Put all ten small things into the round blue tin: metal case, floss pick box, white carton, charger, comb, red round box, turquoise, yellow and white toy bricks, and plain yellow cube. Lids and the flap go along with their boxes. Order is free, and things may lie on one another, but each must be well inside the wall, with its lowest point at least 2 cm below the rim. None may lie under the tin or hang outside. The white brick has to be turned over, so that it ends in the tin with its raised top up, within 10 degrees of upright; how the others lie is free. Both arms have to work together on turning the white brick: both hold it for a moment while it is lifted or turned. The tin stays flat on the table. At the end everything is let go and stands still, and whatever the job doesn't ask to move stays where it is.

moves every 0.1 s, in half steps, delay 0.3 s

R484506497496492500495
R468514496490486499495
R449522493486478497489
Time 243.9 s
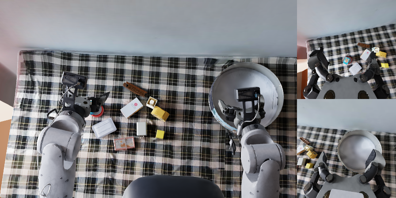C577 R569770313492558581600501508121e573765190 L450765321518557580598501478121e430761200

R435526492482470495491
R425532491480464493484
R419532491477462491488
R415536492477462489483
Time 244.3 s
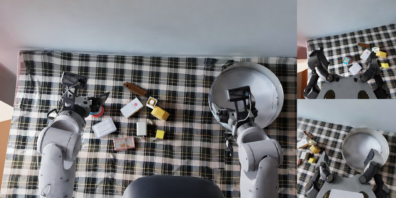C577 R560774311481566573597502523111e574765194 L450765321518557580598501478121e430761200

R413532492479460487488e532486566
R413534490479460485483e535482570
R421536491481460483488
R417536491481460483484
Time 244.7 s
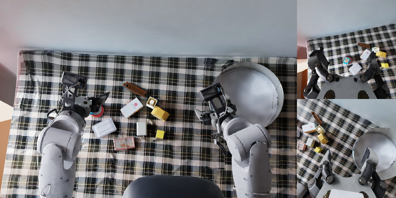C577 R541782308468578553587502550091e577764205 L450765321518557580598501478121e430761200

R413534492483460483489e506472584
R415528492485464483485e522460589
R437530494489468479490
R454522497493474482490
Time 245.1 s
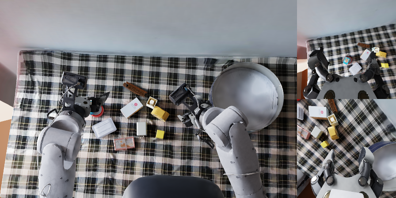C577 R524789305465588531569502572071e579760219 L450765321518557580598501478121e430761200

R458516497493480488494e495470552
R478508499498488494500e500480532
R496500504
hold
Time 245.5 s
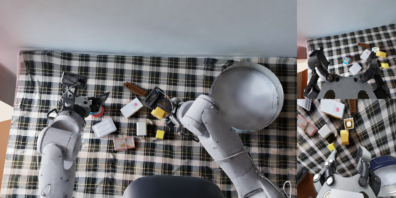C577 R513795303470594518554501584059e580754231 L450765321518557580598501478121e430761200

hold
hold
hold
hold
